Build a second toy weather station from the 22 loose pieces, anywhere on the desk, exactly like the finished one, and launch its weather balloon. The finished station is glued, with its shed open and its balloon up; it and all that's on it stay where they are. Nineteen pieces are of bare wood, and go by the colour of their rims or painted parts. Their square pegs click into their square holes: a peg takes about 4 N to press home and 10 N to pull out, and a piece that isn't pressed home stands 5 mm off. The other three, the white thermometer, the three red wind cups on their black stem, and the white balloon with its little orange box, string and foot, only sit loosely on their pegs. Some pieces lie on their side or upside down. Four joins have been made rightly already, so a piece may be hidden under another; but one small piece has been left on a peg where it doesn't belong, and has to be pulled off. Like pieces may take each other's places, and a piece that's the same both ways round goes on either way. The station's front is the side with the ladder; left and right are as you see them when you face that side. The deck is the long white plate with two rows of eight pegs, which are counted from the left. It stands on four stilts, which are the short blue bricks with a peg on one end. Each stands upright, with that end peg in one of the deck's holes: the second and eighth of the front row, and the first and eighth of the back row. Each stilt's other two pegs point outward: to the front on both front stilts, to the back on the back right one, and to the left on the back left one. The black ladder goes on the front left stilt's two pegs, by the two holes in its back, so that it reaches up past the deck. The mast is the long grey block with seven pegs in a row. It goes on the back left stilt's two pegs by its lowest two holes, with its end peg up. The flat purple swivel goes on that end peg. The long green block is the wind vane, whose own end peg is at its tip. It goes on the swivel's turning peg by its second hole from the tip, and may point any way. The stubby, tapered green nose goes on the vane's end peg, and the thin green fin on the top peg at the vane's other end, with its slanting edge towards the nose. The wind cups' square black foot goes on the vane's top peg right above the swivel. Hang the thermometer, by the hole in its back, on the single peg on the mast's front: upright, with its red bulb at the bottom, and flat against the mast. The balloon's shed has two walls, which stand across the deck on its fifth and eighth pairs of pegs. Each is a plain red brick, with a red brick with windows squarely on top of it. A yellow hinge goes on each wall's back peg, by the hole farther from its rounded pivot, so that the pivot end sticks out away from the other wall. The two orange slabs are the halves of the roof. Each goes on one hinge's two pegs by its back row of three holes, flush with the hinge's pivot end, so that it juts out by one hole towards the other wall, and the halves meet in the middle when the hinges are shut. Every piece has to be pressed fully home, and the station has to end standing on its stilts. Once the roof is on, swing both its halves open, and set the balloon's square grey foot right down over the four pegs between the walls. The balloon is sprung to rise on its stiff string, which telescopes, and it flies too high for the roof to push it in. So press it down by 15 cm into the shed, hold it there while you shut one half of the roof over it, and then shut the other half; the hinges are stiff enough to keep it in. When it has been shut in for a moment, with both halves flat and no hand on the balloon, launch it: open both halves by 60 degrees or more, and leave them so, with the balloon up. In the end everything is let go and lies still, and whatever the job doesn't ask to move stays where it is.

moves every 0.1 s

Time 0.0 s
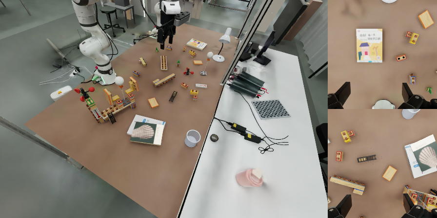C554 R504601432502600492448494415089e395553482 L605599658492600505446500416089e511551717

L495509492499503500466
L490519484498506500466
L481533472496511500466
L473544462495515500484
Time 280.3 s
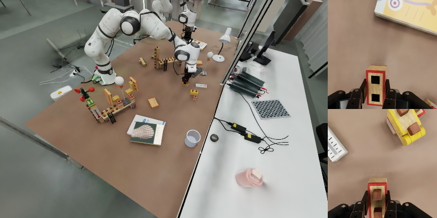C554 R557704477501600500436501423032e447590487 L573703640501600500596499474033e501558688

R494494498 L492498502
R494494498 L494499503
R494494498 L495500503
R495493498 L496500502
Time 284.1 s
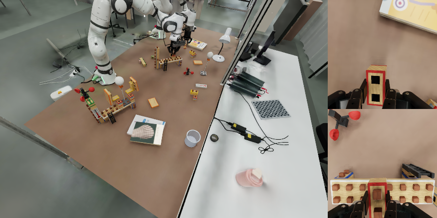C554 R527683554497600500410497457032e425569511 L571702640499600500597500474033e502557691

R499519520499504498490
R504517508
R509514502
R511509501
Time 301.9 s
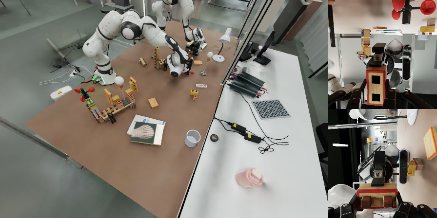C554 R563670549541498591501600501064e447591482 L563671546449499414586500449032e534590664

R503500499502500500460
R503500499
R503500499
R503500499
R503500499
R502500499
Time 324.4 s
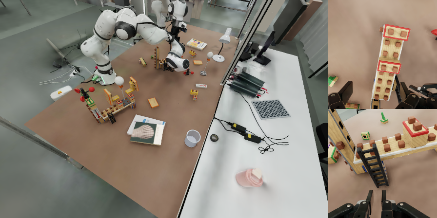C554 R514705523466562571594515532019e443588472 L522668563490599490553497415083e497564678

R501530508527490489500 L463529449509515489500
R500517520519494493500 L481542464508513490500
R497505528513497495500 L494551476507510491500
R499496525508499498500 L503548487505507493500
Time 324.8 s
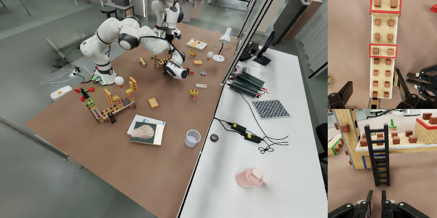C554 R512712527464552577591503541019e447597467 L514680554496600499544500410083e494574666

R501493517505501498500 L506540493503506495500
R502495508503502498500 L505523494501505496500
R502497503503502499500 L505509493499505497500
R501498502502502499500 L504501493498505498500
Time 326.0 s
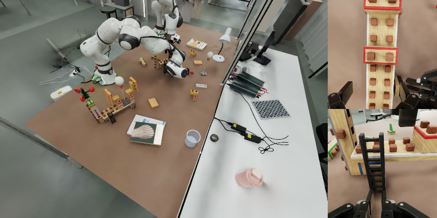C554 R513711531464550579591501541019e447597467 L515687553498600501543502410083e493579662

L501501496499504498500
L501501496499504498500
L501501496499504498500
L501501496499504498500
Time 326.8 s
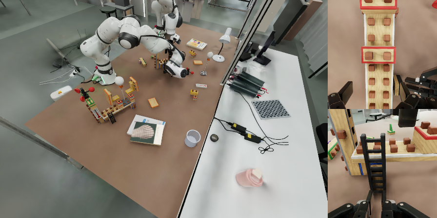C554 R512711531465550579592500540019e447596468 L515687552499600501540501408083e493579662

L501502498
L501502498
L501502498
L502502498
L502502499
L501501499
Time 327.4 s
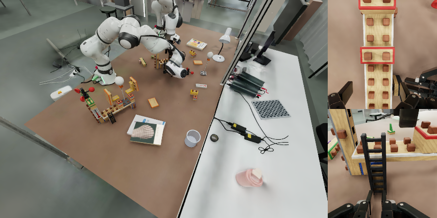C554 R512711530465550579592500540019e447596468 L515687552499600500540501408083e493579661

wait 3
L500510499
L500520500
L500528500
L500530501
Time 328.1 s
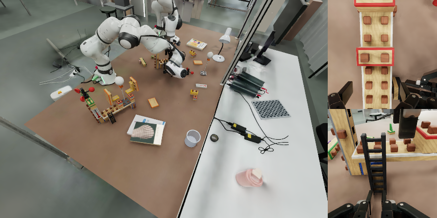C554 R512711530465550579592500540019e447596468 L515692552500600500539500408083e493581660

L499526501
L499520502
L498514502
L497510502
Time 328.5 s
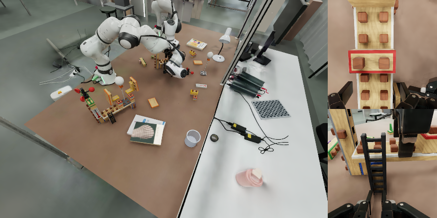C554 R512711530465550579592500540019e447596468 L516699552501600501539500408083e493584658

L497508502
L497509502
L497509502
L497508502
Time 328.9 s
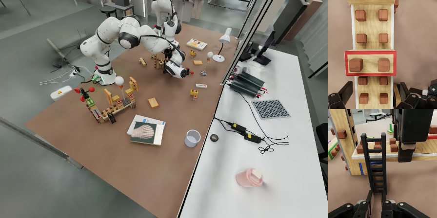C554 R512711530465550579592500540019e447596468 L516701551501600501539500408083e493585657

L497507502
L496504502
L496502502
L496501502499499502460
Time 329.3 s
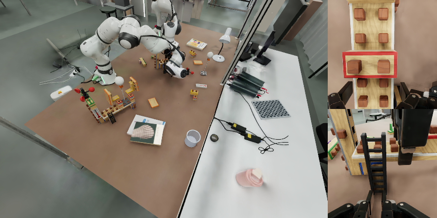C554 R512711530465550579592500540019e447596468 L516703551501600501539500408082e493586657

L496500502499499502460
L496500502499499502460
L497500503499499502460
L497501503499499502460
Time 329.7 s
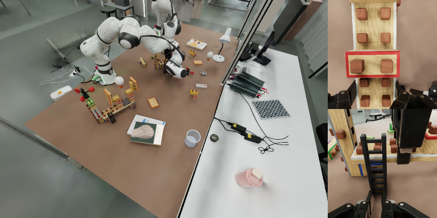C554 R512711530465550579592500540019e447597468 L516703551501600501539500408064e493586657

L497501503499499502460
L497501503
L497501503
L497501503
L497501503
L497501503
L497501503
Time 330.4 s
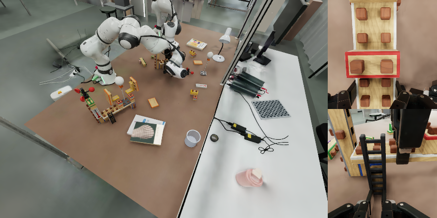C554 R512711530465550579592500540019e447597468 L516703551501600500539500408064e493585657

L497501503
L497501503
L497501503
L497501503
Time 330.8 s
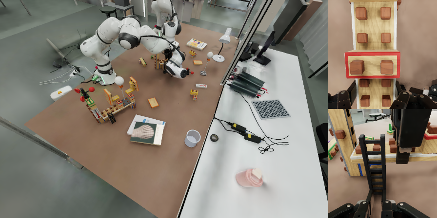C554 R512711531465550580592500540019e447597468 L516702551500600499539499408064e493585657

L497501502
L497501502
L497501502
L497501502
L497501502
L497501502
L497501502
R499499502 L499500501
R498499504 L500500500500500500490
R497499507 L501500499
R495499508 L501499499
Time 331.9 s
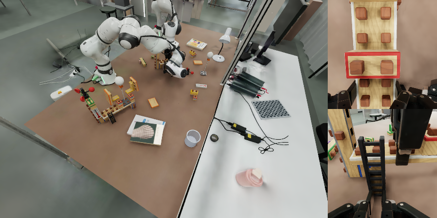C554 R512711532465549580591500540019e447597468 L516702551500600499539499408064e493585657

R494500509500499500500 L503498497499500500490
R493501510500499501500 L504497495
R491501511 L506496493498499500490
R489501514501498502500 L508495491497499499490
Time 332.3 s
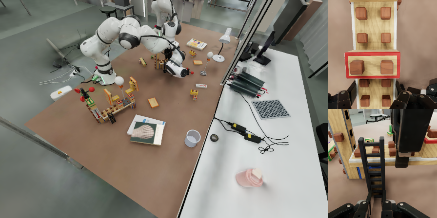C554 R512710532465549580591499541019e447597468 L516702551499600499539499408064e493585657

R489501515 L509495490497499499490
R488501517 L510494489496499499490
R487500518501497502500 L512493488496499499490
R486500520501496502500 L513492486495499499490
R485500522502495502500 L514492485495499498490
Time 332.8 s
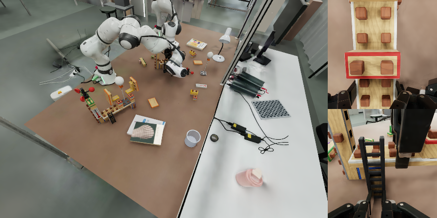C554 R512710533465549580591499541019e447597468 L515702552499600499540499408064e493585657

R484501523502495502500 L515491483495499498490
R484501522502496502500 L515491483495499498490
R484501522502497502500 L515491483495499498490
R485501521501498502500 L515491484495499498490
R486501519501498502500 L514492485495499498490
R487501517 L512493486496499498490
R489501514 L511494488496500498490
R489501513 L511494488496500498490
R489501513 L510494489497500498490
R490501512 L509495490497500498490
R490501512 L509495490497500498490
R490501512 L510495490497500498490
R490501512 L510495490497500498490
R490501512 L509495489497500498490
R490501512 L509495489497500498490
R490501512 L510495490497500498490
R490501512 L510495489497500498490
R490501512 L510495490497500498490
R490501512 L510495490497500498490
R490501512 L510495490497500498490
R490501512 L510495490497500498490
R490501512 L509495490497500498490
R490501512 L509495490497500498490
R490501512 L509495490497500498490
R490501512 L509495490497500498490
R489502515500497502500 L511490489497500498490
R489503517501497502500 L512485488496500498490
R486504522501494502500 L514483485495499498490
R483506526502492503500 L517480482494499498490
R483506525502492503500 L517480481494499498490
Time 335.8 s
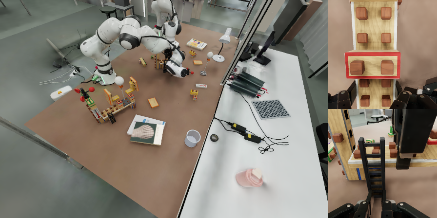C554 R512710534463548580591499542019e447597468 L516702552499600499540499408064e493584658

R484506523501492502500 L517480481494499498490
R484504522501495502500 L517481480494499497490
R485503522501497502500 L517481480494499497490
R488500517500500502500 L514484483495500498490
R491498511499502501500 L510487487496500498490
R491498512 L510487487496500498490
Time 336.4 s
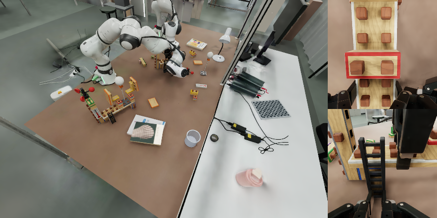C554 R512711534463548580590499543019e448598468 L516702552499600499540500408064e493584658

R491497512 L510487487496500498490
R488499517500500502500 L514484483495500498490
R485502522501498502500 L517480480494499497490
R485503522500496502500 L517480480494499497490
R484505522500494502500 L517481480494499497490
R485503522500495502500 L517481480494499497490
R485502522500496502500 L517481480494499497490
R488501516500497502500 L513484483495500498490
R491500510499498501500 L510488487497500498490
R494500506499499501500 L507492490
R496501502498500500500 L505496492498501499490
R496501502 L505496492
R498501498 L503498494499501499490
R499501496497501500500 L501499496
R500501495 L501500496500501499490
R501501492 L501500496
R502501490 L501500496
R503501488 L501500496
R504501486 L501500496
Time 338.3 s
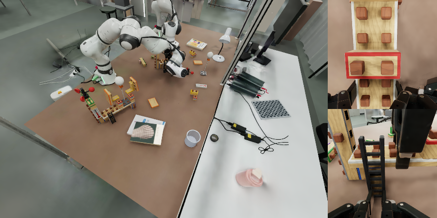C554 R512711534464548580591499542019e448598468 L515702552499600499540500408064e493584658

R504501486 L501500496
R503501487 L501500496
R502501489 L501500496
R501501490 L501500496
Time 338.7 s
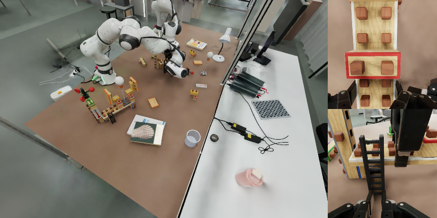C554 R513710533464548580591499541019e447598467 L515702552499600499540500408064e493584658

R501501491 L501500496
R500501492 L501500497
R499501494 L501500498
R498501495
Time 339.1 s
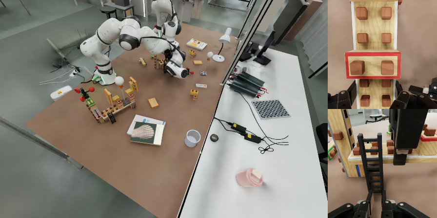C554 R513711532465549580591499541019e447598467 L515702552499600499540499408064e493585658

R498500496
R498500496
R498500497
R499500497
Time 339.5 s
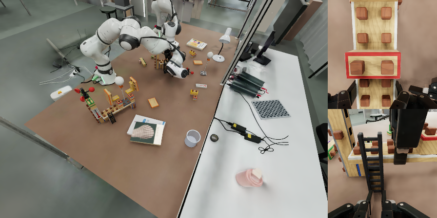C554 R513711531465549580591500541019e447598467 L515702551499600499539499408064e493585657

R499499497
R499499498
R498499498
R498500498
R498500498
R498500498
R498500498
R498500498
R499499498
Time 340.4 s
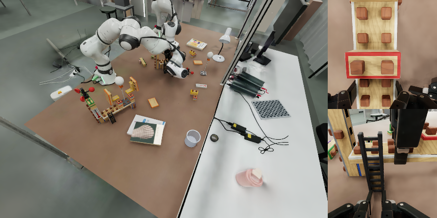C554 R513711531464549579591500541019e447598467 L515702551500600499539499408064e493585657

hold
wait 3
R503495491 L501500500
R507490482 L500500500
R507491484 L500500500500500500514
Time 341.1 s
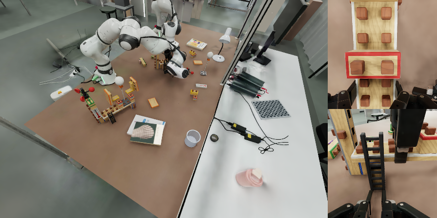C554 R514710528464550579591501542019e447598467 L515702551500600499539499408064e493585657

R505493489 L500500500500500500512
R502496496 L500500500500500500512
L500500500500500500507
hold
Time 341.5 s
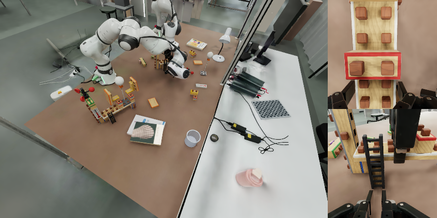C554 R515709526464550579591500541019e447598466 L515703551500600499539499408076e493585657

L500498500
L500497500
L500497501
L500498501
L500498501
L500498501
R506496489496503502536 L500487501
R513492477492506505536 L500477502
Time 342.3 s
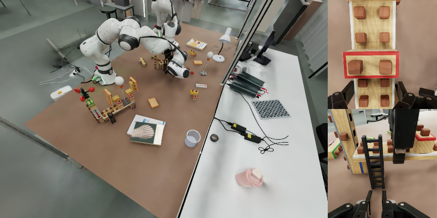C554 R515708525464550578591502540027e447598466 L516702550500600498538499408076e493585657

R522489466485511508534 L500467503
R527488460480516511522 L500460505
R529488458477519512510 L507452513501503501478
R530490459475521512500 L514447519500507501478
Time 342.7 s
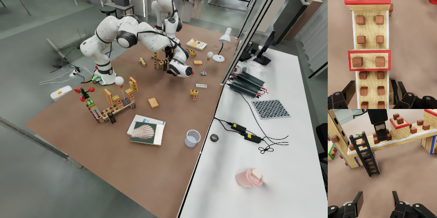C554 R523704514470561573595520523055e445594467 L517693549501600498537498407067e494582659

R532493461475523512500 L529447531501515501479
R533495461475524511500 L541449543501522502500
R533495461476525510500 L550452553501526502500
R533496459477526509500 L553453559501528503500
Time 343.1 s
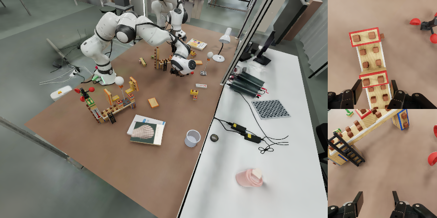C554 R532702502478575562594534491055e444590470 L532679556503600498518498402054e499574666

R534495459478528508500 L552456562501529503500
R534494458478529508500 L549458563501531503500
R534494459479530506500 L550472563501532503500
R534494459480530505500 L550485563501534503500
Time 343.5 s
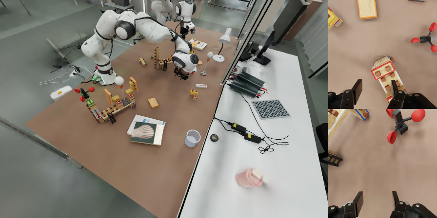C554 R541699490488586549582536456055e444588474 L552667570502600499488499401054e505566676

R534493459481530504500 L550505563501534503500
R533493459482531503500 L550519561501534503500
R534493459483532502500 L548531556500533502500
R534493459484532500500 L546538552499532502500
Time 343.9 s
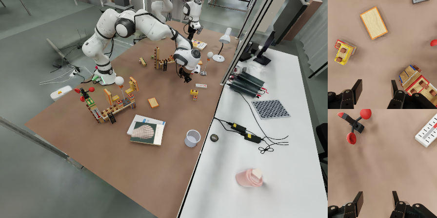C554 R551697477499594535560528425055e444587476 L572672586501600501456501410054e512564681

R534493459485533499500 L543541549499531502500
R534492458485533498500 L542543546499530502500
R534492458486533497500 L538541540499527502500
R534493458487533495500 L533539534498524502500e522504504
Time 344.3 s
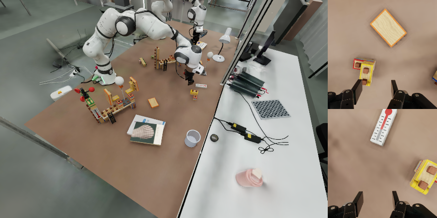C554 R560693465510598519530516406055e444587479 L588684600501600502432502427054e517565681

R535494459488533494500 L521535523498518502500e518505502
R535496460489533493500 L511532515498513502500
R534498463490529493500 L501521508498509501500
R533500466491526493500 L494511503498506501500
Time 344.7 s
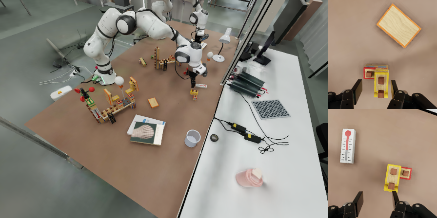C554 R568690454520598505496505400055e445588481 L595693605500600502424502435054e523568680

R529507473493520494500 L491504501498504501500
R526514479494515494500 L490500501498503501500
R520514486496508496500 L492499502498502501500
R515511492497504497500 L493499503498502501500
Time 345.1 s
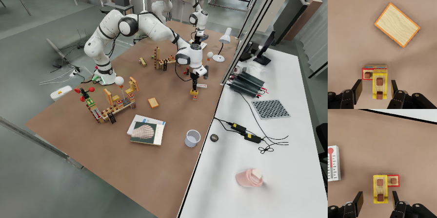C554 R572692448525597498481502402055e447592482 L594694605500600503423501436054e523568680

R512506495497501498500 L493499503498502501500
R510503497 L493499503498502501500
R509502497 L493499503498502501500
R509502497 L493499503498502501500
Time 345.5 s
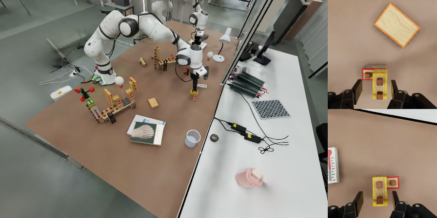C554 R573692448525597497480502402055e448593482 L594694604500600502423501436054e523568680

R508503497 L493499503
R508503497 L493499503
R508503497 L493497503
R508503497 L495496502
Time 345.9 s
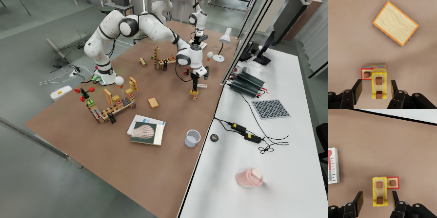C554 R573692448525597497480502402055e448593482 L593695605500600502422501437054e522568680

R508503497 L496496501
R507504497 L497497501
R507504497 L497497501
R507504498 L497498501
